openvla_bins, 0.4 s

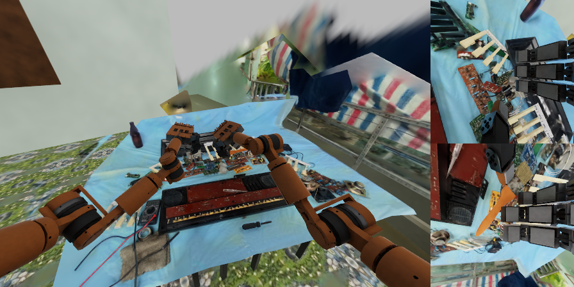R 83 53 815, 48 80 36, -43 57 -70, 13, tips -138 -57 126, -143 -99 117, -84 -96 111, -63 -121 100. L -152 45 863, -4 92 39, -71 -30 64, 49, tips -133 61 128, -145 117 126, -119 142 126, -94 166 116. Base. Camera 609, -1 -86 -50

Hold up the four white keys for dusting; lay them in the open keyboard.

128 128 128 128 128 128 24 128 128 128 128 128 128 128 128 128 128 128 128 128 128 128 128 128 128 102 128 128 128 128 128 128 128 128 128 128 128 128 137 141 135
